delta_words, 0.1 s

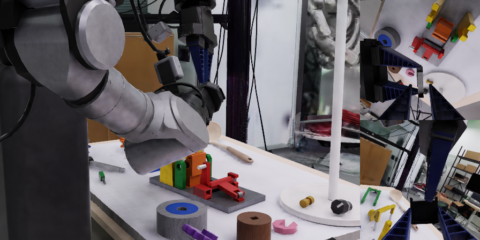R 46 164 1055, 18 -18 97, 87 -43 -24, 39. L 47 142 1073, 4 94 -34, 39 29 87, 26. Camera 385, 0 21 98, 100 0 0

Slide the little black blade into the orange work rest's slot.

R tipaway 0 close 39 L left 1 down 6 near 2 tipaway 0 close 1
